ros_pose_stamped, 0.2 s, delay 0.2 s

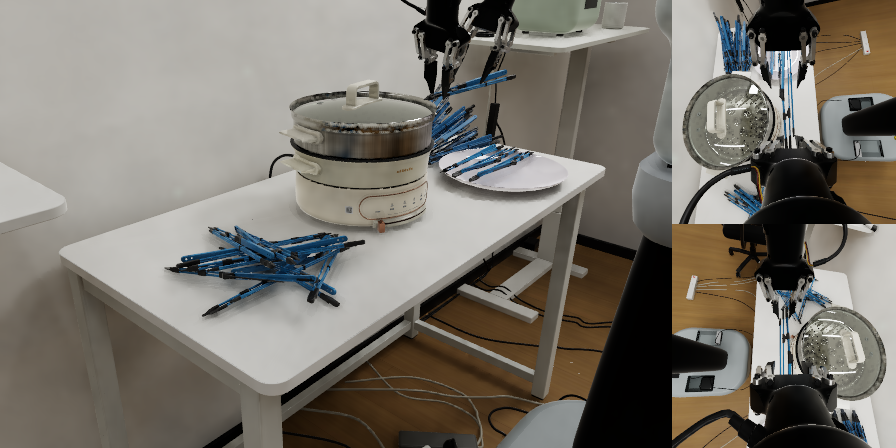R 418 -37 297, 17 32 -93, 99 -2 17, 55. L 412 74 282, 16 -29 -94, -99 1 -17, 23. Camera -132 948 483, 61 -69 -40, -75 -66 0
right_pose: {position: {x: 0.4184, y: -0.0367, z: 0.2972}, orientation: {x: -0.691, y: -0.699, z: -0.176, w: 0.056}}
right_gripper: {position: 0.0549}
left_pose: {position: {x: 0.4123, y: 0.0735, z: 0.2823}, orientation: {x: 0.685, y: -0.709, z: 0.161, w: 0.045}}
left_gripper: {position: 0.0232}

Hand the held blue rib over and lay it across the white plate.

right_pose: {position: {x: 0.4192, y: -0.0246, z: 0.2981}, orientation: {x: -0.689, y: -0.702, z: -0.174, w: 0.051}}
right_gripper: {position: 0.0552}
left_pose: {position: {x: 0.4148, y: 0.0652, z: 0.2967}, orientation: {x: 0.685, y: -0.709, z: 0.163, w: 0.044}}
left_gripper: {position: 0.0000}
